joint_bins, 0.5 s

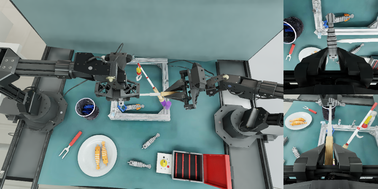R joints -28 -23 55 -83 -34 64, 66 -108 208, -11 90 -41, 99 13 1, 15. L joints 5 6 -3 1 86 -89, 29 74 222, 0 0 -100, 5 -100 0, 20. Camera -175 -21 802, 36 2 -93, 7 -100 1

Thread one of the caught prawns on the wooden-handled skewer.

127 128 127 127 127 128 0 128 132 123 128 129 128 13
